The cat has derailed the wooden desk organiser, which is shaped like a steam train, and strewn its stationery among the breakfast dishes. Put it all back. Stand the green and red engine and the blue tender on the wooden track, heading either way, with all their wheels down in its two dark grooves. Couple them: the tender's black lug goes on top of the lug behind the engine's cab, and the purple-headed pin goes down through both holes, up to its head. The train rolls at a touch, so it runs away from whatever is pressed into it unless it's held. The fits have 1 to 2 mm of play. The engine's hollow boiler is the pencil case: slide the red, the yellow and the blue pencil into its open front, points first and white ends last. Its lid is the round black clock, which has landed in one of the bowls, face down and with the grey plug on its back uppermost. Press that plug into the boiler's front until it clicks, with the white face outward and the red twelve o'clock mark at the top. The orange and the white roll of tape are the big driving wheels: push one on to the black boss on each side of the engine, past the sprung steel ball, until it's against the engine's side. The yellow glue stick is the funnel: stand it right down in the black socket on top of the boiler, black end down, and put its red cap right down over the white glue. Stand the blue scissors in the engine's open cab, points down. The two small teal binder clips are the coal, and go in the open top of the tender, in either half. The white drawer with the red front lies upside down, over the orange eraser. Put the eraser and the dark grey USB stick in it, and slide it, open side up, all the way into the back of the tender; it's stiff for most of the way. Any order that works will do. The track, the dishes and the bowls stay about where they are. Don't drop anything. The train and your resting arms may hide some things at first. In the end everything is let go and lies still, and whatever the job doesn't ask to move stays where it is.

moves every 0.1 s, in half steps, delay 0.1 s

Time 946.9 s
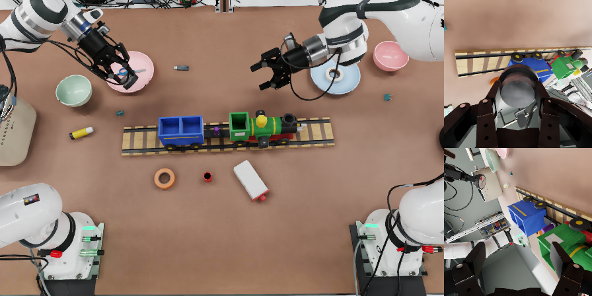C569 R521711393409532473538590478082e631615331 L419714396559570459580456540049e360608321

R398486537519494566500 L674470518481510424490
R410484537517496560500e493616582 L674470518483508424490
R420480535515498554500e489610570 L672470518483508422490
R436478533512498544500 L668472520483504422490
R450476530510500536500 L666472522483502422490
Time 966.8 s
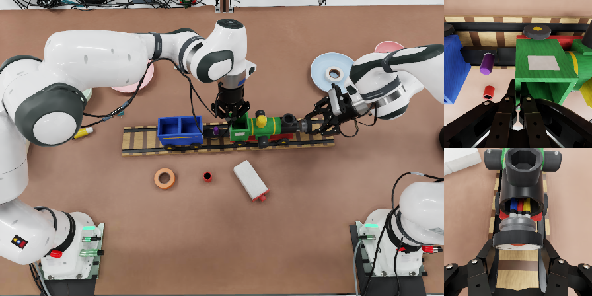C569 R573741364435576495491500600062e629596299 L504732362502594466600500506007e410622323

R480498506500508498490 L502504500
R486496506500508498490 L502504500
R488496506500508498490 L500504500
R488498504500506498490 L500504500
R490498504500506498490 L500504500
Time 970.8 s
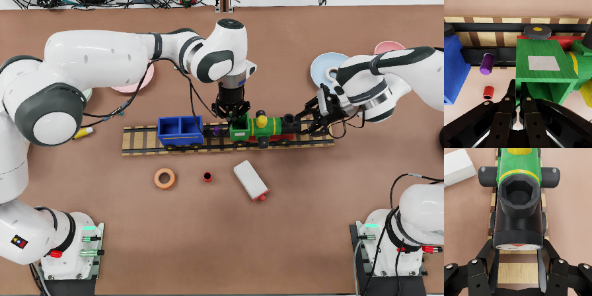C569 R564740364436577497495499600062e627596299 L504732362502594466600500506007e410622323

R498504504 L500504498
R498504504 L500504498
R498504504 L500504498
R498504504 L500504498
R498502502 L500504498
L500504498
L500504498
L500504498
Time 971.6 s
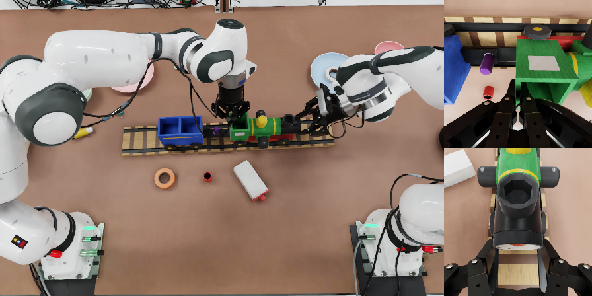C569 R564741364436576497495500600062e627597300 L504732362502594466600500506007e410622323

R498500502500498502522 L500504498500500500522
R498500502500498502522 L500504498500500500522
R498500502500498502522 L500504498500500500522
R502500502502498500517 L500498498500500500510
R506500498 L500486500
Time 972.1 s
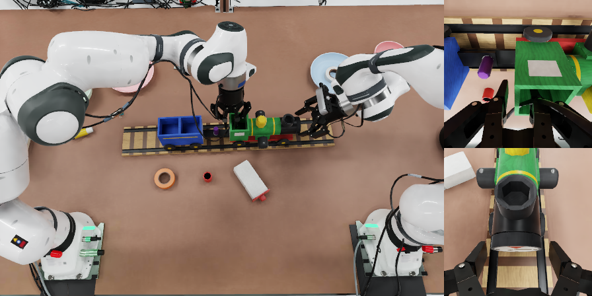C569 R563741365435576496495501600081e628597301 L504735361502594465600500506029e411623324

R508500498 L500478502
R510500498 L500478502
R510500498 L496480500
R510500498 L492486498
R510500498 L492490496
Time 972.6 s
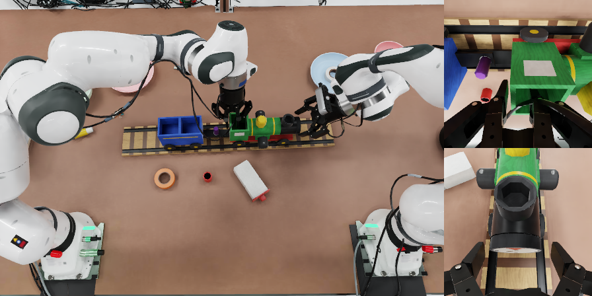C569 R562741365435575496494500600084e628597302 L505734362503594466600499506029e411624324

R510500498 L490494494
R508500496 L490500494
R516490496 L492490500
R524480496 L494478506
R538458502500500496500 L494454516
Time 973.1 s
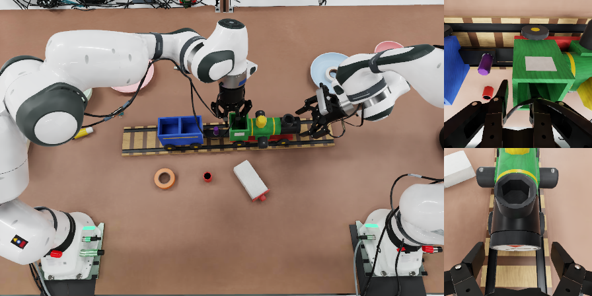C569 R564741365435576496494500600084e628597300 L505732362502594466600500506029e410623323

R546438506500500494500 L496432526
R558414523500502480500 L492414524500506498500
R566396537500502468500 L488404516502512496500
R570380549500504458500 L470396494504530494500
R567368559502504454500 L454390472506544492500
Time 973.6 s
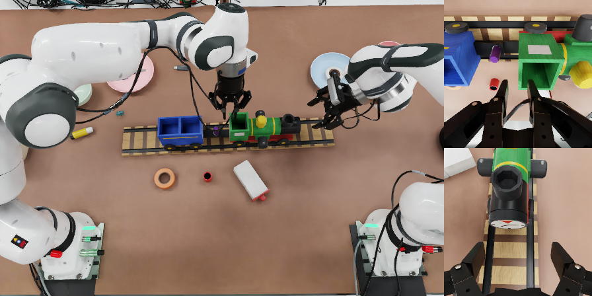C569 R574731370443582496493500600084e625595289 L503719364500594467600501503029e408618320

R567366565502504454500 L429402447508556492540
R567370567502504456500 L405418431508562492540
R557388561502504462500 L381450417510566494540
R547406556500504468500 L369474411510566496540
R530432542500504478500 L363502407508566496531
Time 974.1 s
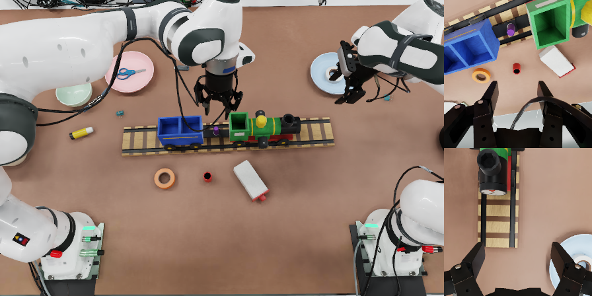C569 R589709381471596499493499600084e619594274 L491702354493596472595498470063e399606308

R516452530498502486500 L367520407508564494518
R502470518498502492500 L375544409506562492506
R496482510 L383558409504560492500
R490488508 L393578413502558492500
R490488506 L401592419500556492500
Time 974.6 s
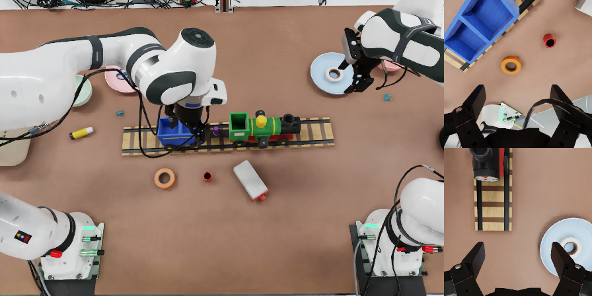C569 R593703385479598500493499600084e618594273 L467707337481596481576502435087e389595288

R490488506 L417612429498552492500
R490488508 L429626437498550492500
R490490506 L449638447496544492500
R492494506 L460646460498542494500
R496498504 L476634474498536496500
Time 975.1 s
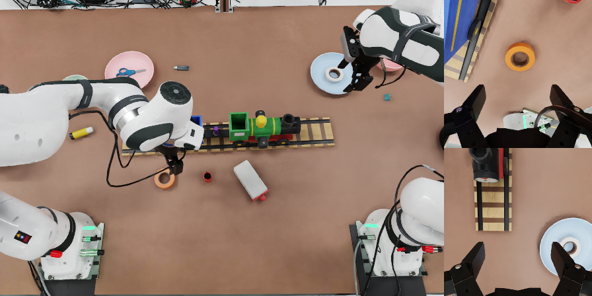C569 R592702385479598500494499600084e618594273 L449729325476596487554502416087e386593279

L494626480496532496500
L510600484492524496500
R498504502 L520578488492516494500
R498504502 L524550494494508494500
R498504502 L524530502496504494500
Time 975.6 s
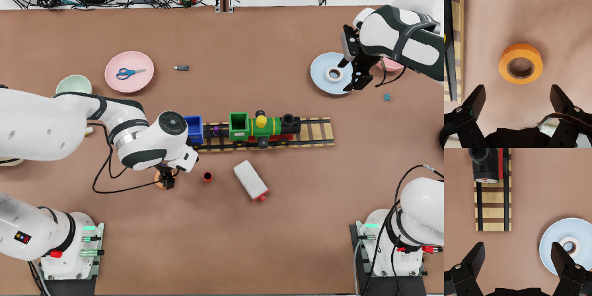C569 R592701385480598499494500600084e618594273 L444747321473596491539502408087e390595288

L524516504
L524508506
L524508506
L524508506
L522508506
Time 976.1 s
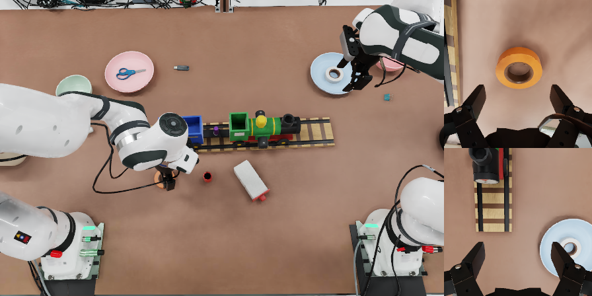C569 R592702385479598499494500600084e618594274 L444749321474596490538501408087e391596291

L516508502
L512508500
L506506498
hold
hold
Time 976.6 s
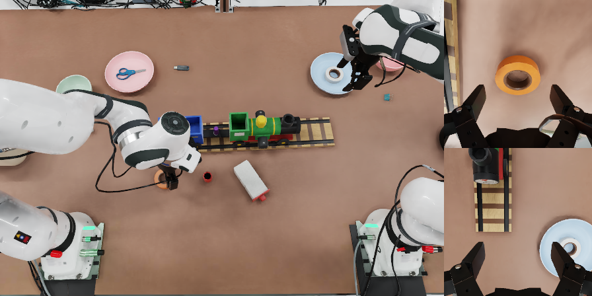C569 R592702386479598499494500600084e619594274 L447750321476596489538499408087e392597293

hold
L498496502
L498496502
L498496502
L498496502
L498496502
L498496502
L498496502
L494502500
L490508500
L488516498
L486524494
L484532490
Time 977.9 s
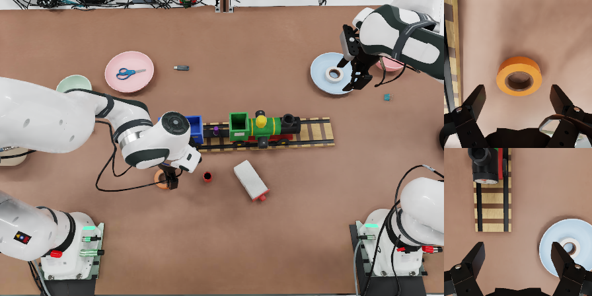C569 R592702386479598499494500600084e619594274 L446751322476596490537500407087e392597294

L486538486
L488542486
L492542486
L494540486
L494536486
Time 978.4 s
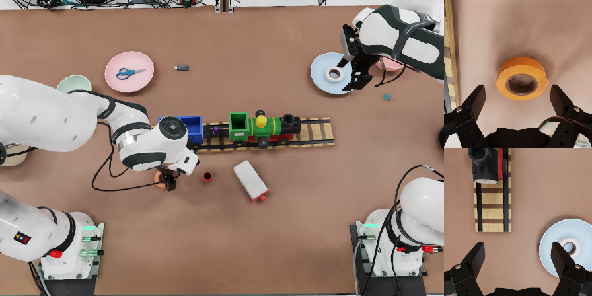C569 R592702386479598499494500600084e619594274 L444755322475597491537501407087e393598296

L496530488
L496524488
L496518490
L498516490
L498514490
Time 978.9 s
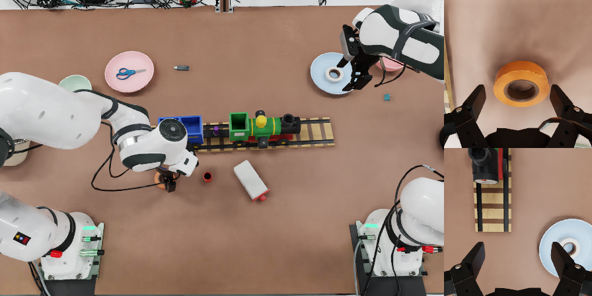C569 R592702386479598499494500600084e619594274 L444758321475596491537501407087e394599299

L498512490
L498512490
L498512490
L498512490
L498510492
L500506496
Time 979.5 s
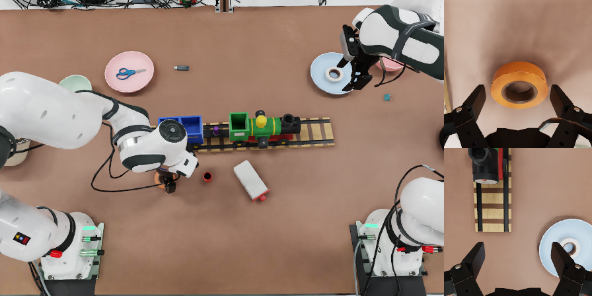C569 R592702386479598499494500600084e619594274 L444759320476596490538500407087e395600299

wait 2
L500496504
L500496504
L500496504
L500496504
L500496502
L500496502
L500496502
L500496502502500500460
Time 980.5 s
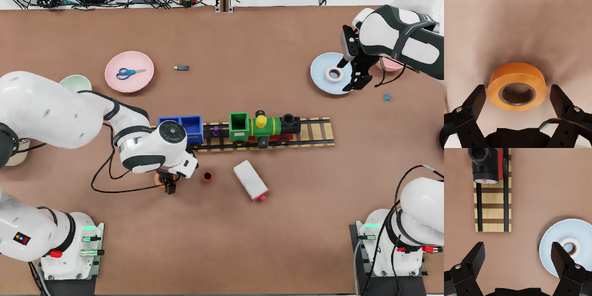C569 R592702386479598499494500600084e619594274 L443760320476596489538499408087e395600300

L500496502502500500460
L500496502502500500460
L500496502502500500460
L500496502502500500460
L500496502500500500460
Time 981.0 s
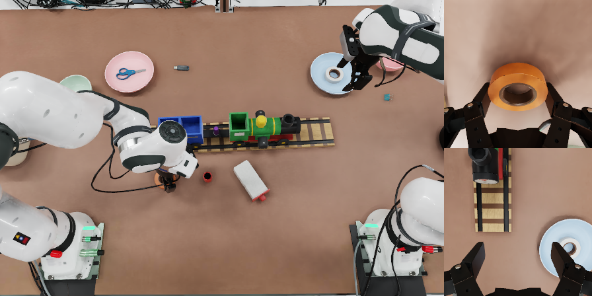C569 R592702386479598499494500600084e619594274 L444760320476596490538500408073e395600300

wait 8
L496500498
L496500496
L496500496
L496500496
hold
hold
hold
hold
R486504496 L500484498
R474506492500500498500 L500470498
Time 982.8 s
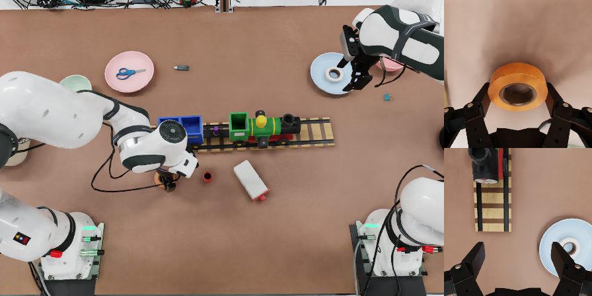C569 R592702386479598499494500600084e618594274 L443760320476596490538500408073e395600299

R444516483500502494500 L504442500506498500490
R416524477500502490500 L506418504514494500490
R398530471500504486500 L518402508536482496490
R390534469500504484500 L526392512554472495490
R390536471500504484500 L540396512570460489490
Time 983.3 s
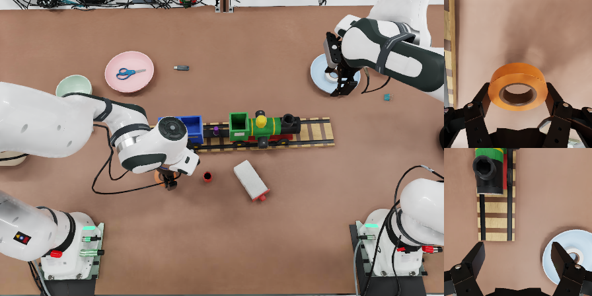C569 R580705381484599499493500600084e617595273 L446750321477597494543505410073e391596290

R392536475500504488500 L550402512578456487490
R394534481498504492500 L562418517580456481490
R392532485498504494500 L572432519578458477490
R396528491496504498500 L580446521572460473490
R396522495494504500500e541498602 L590456523566462469490
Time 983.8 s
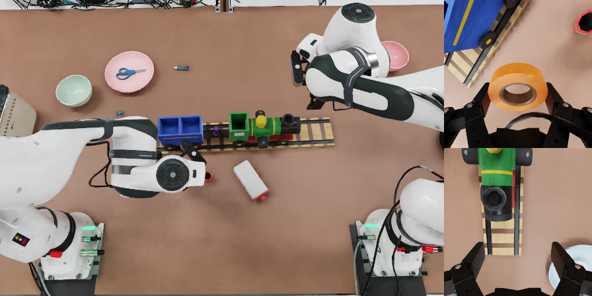C569 R564711374497600502493497600084e615595275 L455734322481592535566538435073e385593270

R400518497494506504500 L604460527562464465490
R400516499494506506500 L616468525560466461490
R404514499492506508500 L626484517552468457490
R408512497492504508500 L634500509546470454490
R410510497492504510500 L638516505540474452490
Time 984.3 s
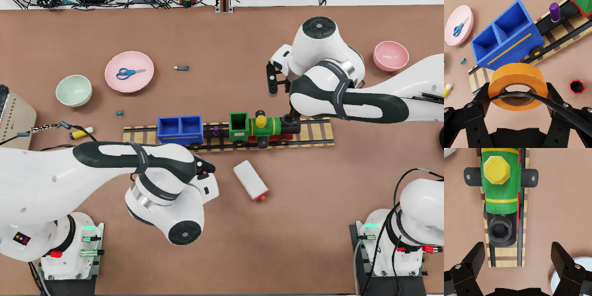C569 R551716371503600504494496600084e619595287 L467722328486569571585545472073e390594273

R412508493492504510500e531520602 L638526503538478452490
R416508491492506510500e521522590 L628536503532482456490
R422508491492506508500 L616540505530484462490
R426508493494506506500 L606540507526488466490
R428508493494506504500 L602538509526490466490
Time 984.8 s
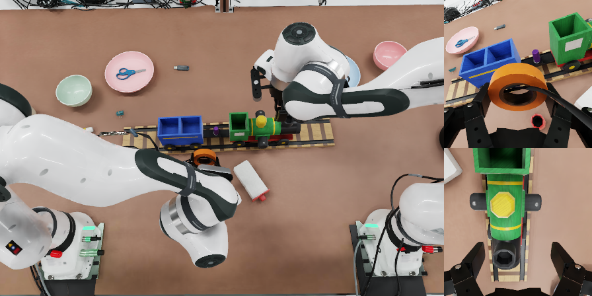C569 R540718368502600503494497600084e622597299 L484720329491549587596528494073e407603291

R432508495494506504500 L602538509524494468490
R438508495492506504500 L602538509524494468490
R442508497492506504500 L596540509520496472490
R444508497492506504500 L590544507518496474490
R444508497492506504500 L584546509514498478490
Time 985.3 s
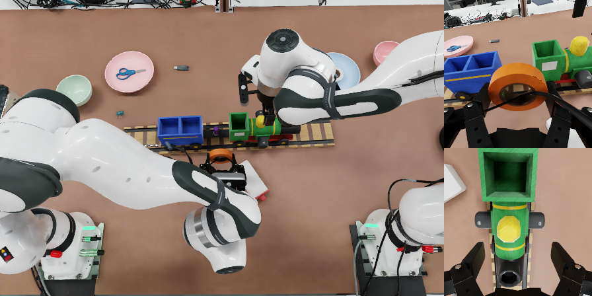C569 R532720366501600503494497600084e621600306 L496720331493535593599513502073e421612295

R444508497492506504500 L582548509512498480490
R444510497494506502500 L582550509510500484490
R444510497494506502500 L582550509510500484490
R444510495494506502500 L578552509508500486490
R444510495494506502500 L574554507508500488490
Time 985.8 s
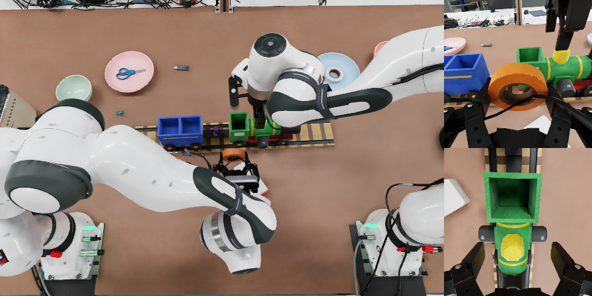C569 R525722364501600503494497600084e619602311 L505721332494529596600506504073e428620295

R446510497494506502500 L572556507506500490490
R446512499494506502500 L568556507506502490490
R448514499494506502500 L568558507504502492490
R448518499494506502500 L566558509504502492490
R454524500494506502500 L564560509504502494490
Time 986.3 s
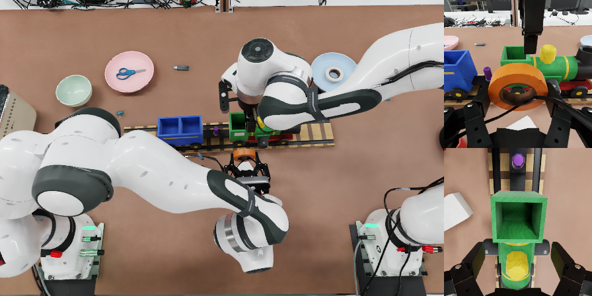C569 R518724362501600503493497600084e616606315 L515724333494527596600502506073e435627295

R460528502494506502500 L562560509504502496490
R468532504494506502500 L560562509
R474536506494508502500 L560562507
R478538508494508502500 L558564507
R478538508494508504500 L556564509
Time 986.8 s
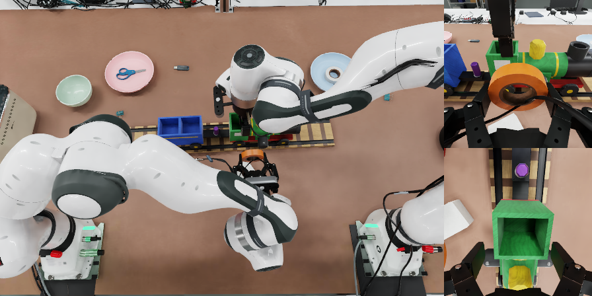C569 R515729361502600502493498600084e613609319 L522728334494527596600500506073e439633295

R476538508496506504500 L554568509
R474538508496506506500 L550570508
R474532508496506506500 L548572508
R474528506496508506500 L546574506504504500490
R476520508496508506500 L544576506504506500490
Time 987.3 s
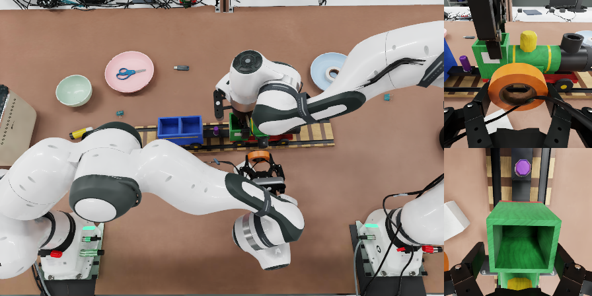C569 R515734361502600501493499600084e612611322 L527733335493527596600500507073e442640294

R476512508496508504500 L540578508504506500490
R478508508498506504500 L538576514504506500490
R476506508498506504500 L536574520504506500490
R478506506498506504500 L532566528502506498490
R478506506498506504500 L530560534502506498490
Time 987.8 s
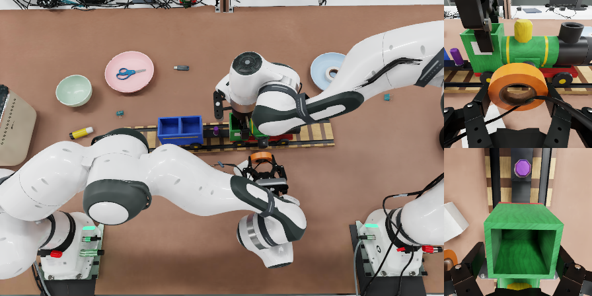C569 R514736361502600501493499600084e612612323 L529739337493526596600501507073e445645294

R482506506496506504500 L528554540502506498490
R486506504496504504500 L526550542502506500490
R490504502 L524548538502508500490
R496500500 L522548534500508500490
R500496498 L520548524500508500490
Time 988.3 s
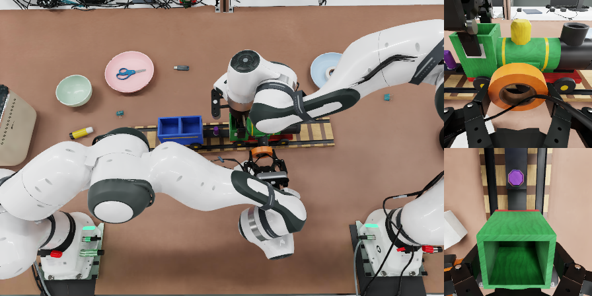C569 R512737363500600500496500600084e611614326 L530740342492526596600501508073e445647295

R502494496 L520548516500508500490
R504494496 L522546510500508500490
R506494498 L522546506500508498490
R508496500 L522546506502508498490
R510498500 L516544506
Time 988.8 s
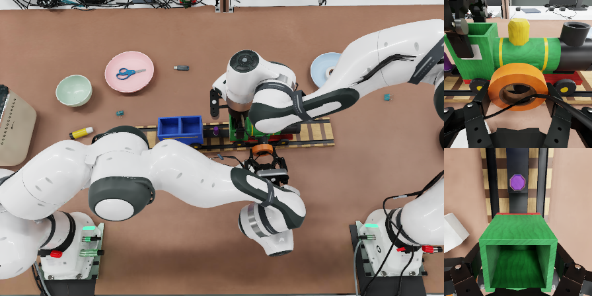C569 R511737362499600499496501600084e611615326 L531741344494526596600501506073e445648296

R510498500 L508536504
R508500498 L504524502
R508500496 L504506498
R508500496 L504494498
R506498496 L502488496
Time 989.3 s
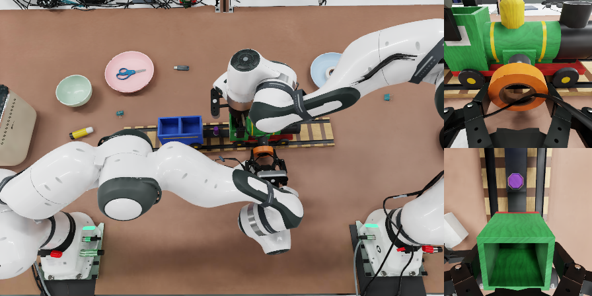C569 R511737362499600499496501600084e611615326 L533748345495526597600501504073e447653296

R506498500 L500488496
R504496500 L496492496
R502496502 L494494498
L494494500
L494494502
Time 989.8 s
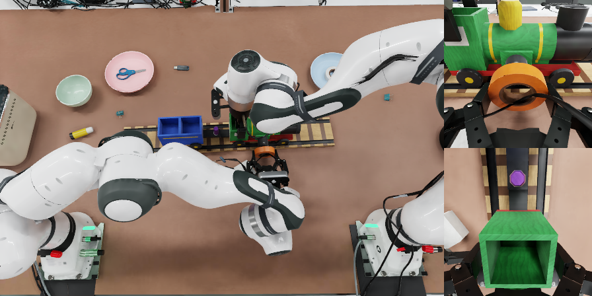C569 R512736362500600500496500600084e611614326 L534747345496525597600500504073e447653296

L494494502
L494494500
L494494498
L494496498
L494498498
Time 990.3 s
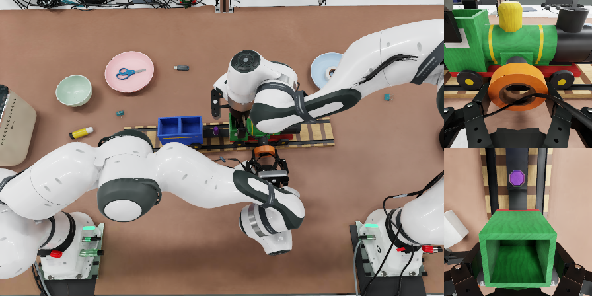C569 R512736362500600500496500600084e612614325 L533747345496525597600500504073e447653296

L494500498
L496500500
hold
hold
hold
